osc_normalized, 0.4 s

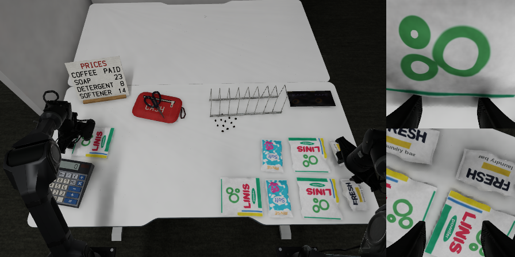R 258 -471 143, 7 -21 -98, -94 -33 0, 51. L 428 484 16, 0 26 -97, -100 5 1, 52. Camera 14 -7 861, 48 2 -88, 0 -100 -2

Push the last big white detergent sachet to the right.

[0.000, 0.000, 0.000, 0.000, 0.000, 0.000, -0.04, 0.000, -0.205, 0.004, -0.005, 0.021, -0.033, -0.04]
